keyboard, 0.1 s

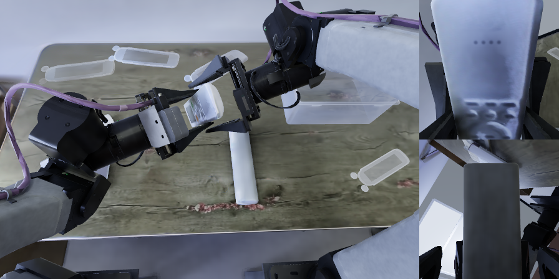R 1 358 257, -89 43 -15, 37 49 -78, 80. L -8 332 233, 89 0 45, 39 50 -77, 50. Camera 557, 3 88 47, 100 -3 0

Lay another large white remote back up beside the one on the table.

L> x14
